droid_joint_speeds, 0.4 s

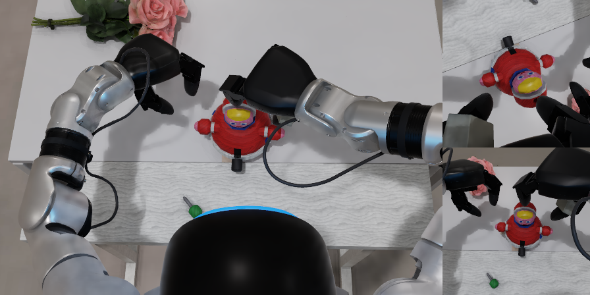R joints -107 -52 111 -14 6 13 -21, 308 -14 178, 12 22 -97, 35 90 25, 48, tips -12 47 129, -16 105 126, -48 36 55. L joints -57 40 -32 41 23 -35 -19, 355 106 129, -25 -33 -91, 62 -77 11, 31, tips 19 64 124, 19 102 129, 51 47 52. Camera -1 2 845, 35 5 -93, -1 -100 -6

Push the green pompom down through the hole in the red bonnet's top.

[0.13, -0.52, 0.00, -0.03, 0.15, -0.37, -0.14, 0.43, 0.000, 0.000, 0.000, 0.000, 0.000, 0.000, 0.000, 0.000, 0.000, 0.60, 0.33, 0.04, -0.85, 0.19, 0.33, 0.11, 0.61, 0.000, 0.000, 0.000, 0.000, 0.000, 0.000, 0.000, 0.000, 0.000]
